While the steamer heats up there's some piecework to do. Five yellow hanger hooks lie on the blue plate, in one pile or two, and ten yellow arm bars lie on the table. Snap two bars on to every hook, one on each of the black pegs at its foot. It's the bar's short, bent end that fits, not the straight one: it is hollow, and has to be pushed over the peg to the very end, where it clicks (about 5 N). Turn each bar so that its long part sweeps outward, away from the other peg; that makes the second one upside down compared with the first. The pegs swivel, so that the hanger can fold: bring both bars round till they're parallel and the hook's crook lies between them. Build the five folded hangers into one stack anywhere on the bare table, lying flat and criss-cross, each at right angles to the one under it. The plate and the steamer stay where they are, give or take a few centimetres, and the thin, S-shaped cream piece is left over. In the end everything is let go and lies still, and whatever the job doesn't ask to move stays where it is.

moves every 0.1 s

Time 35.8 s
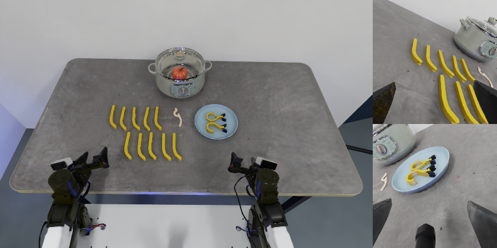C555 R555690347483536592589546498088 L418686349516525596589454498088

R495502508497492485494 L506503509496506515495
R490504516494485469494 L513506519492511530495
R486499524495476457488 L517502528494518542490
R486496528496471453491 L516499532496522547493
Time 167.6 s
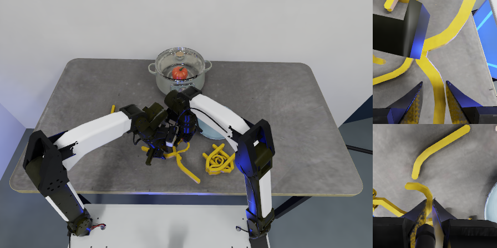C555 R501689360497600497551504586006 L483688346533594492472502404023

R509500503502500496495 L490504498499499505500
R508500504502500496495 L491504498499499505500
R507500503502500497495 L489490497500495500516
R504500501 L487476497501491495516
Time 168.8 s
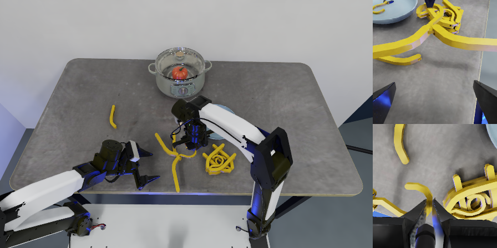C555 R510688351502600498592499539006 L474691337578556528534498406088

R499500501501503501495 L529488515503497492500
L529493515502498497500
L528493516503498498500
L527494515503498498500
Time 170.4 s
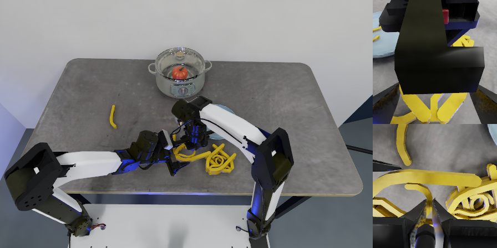C555 R509688351499600498593501536006 L501690348580552530536498407075

R502500501 L502495503
R502500501 L501496502
hold
hold
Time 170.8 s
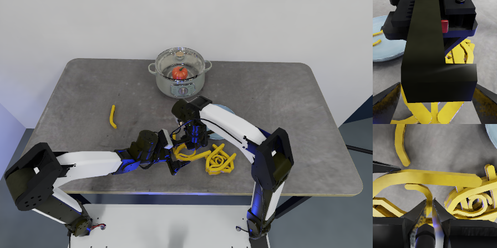C555 R509688351500600499593500536006 L501689349581551531536499407075

hold
L500500501500500500513
L500500501500500500513
L500501499500500500508
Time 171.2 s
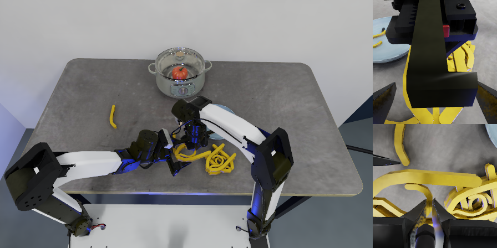C555 R509688351501600499593500536006 L502688349581550531536499407087

L500502499
L499502499
L499502499
R515501504501489500495 L480503493500500502500
R529503509501479500495 L460503487
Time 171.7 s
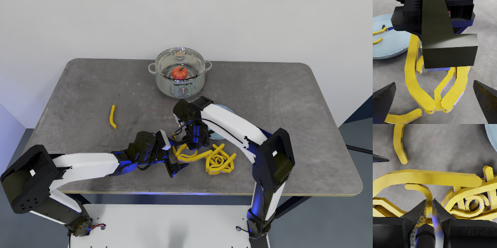C555 R510688351500600499592500540006 L500688348581550531537499407088

R531504507501463500495 L448505503511505514493
R522505503501451500495 L446508521520509526493
R516506499500444500495 L445512533525515535487
R515506499500443501495 L446513537524519540491
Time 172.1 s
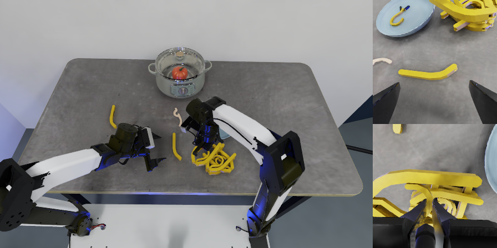C555 R522690352502600499552500585006 L477690357566565538523530408076

R517506500500443501495 L446514539521524541487
R516506500500443501495 L446516538517527542491
R515506499500442501495 L446516537511532540487
R515506499500442501495 L447514536507534539491
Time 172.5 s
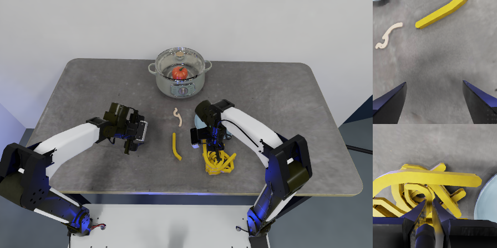C555 R528692352502600500485500599006 L458694374540584536473548417060

R516509499499443500495 L446514535502537536487
R516513498499443500495 L447515534498540534491
R509520498499460501495 L447515534493542530486
R503526498499477501495 L447514532489543527490
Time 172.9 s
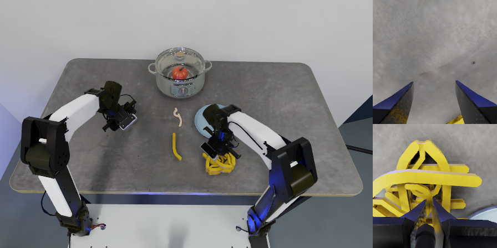C555 R534698352503600501434502575005 L438698391517596522423527442043

R499521499500491502495 L447514531484545521486
R499514499499496502495 L447514529481546518491
R498507499 L454513520480542512490
R498505498 L462511513480537508494
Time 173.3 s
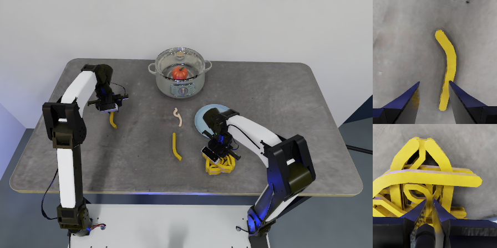C555 R534702353503600501430501571006 L420702407503600502401503485029

R498503496 L480508500485522504500
R498503496 L492507487489511502500
R498502496499500501514 L499502488494504501500
R499502496499500501513 L501501493496502500500
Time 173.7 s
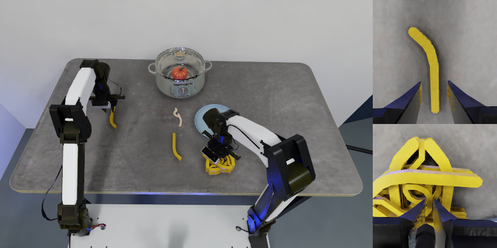C555 R534703353503600501430501571012 L416703407500600493400500497027

R499502496499500501509 L500502493496501500500
R498501497 L500502492496501500500
R498500498 L500503494497501500500
L500502496
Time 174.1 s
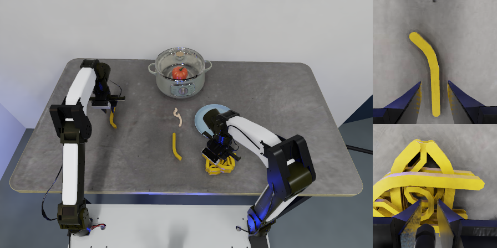C555 R534703352502600501429501571017 L416703406500600491400500498027

R500486501 L500501498
R500472503499499500500
R496477524499489500500
R494492543498480500500
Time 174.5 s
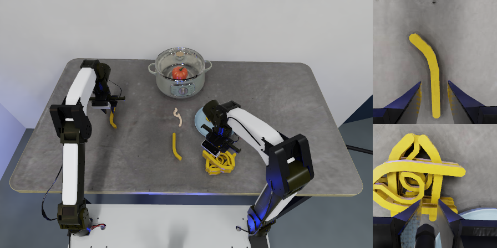C555 R532696358501600501425500566017 L416704406500600490400500499027

R494505555498474500500
R493506557499472500500
R493507557499471500500
R493508556499470499500
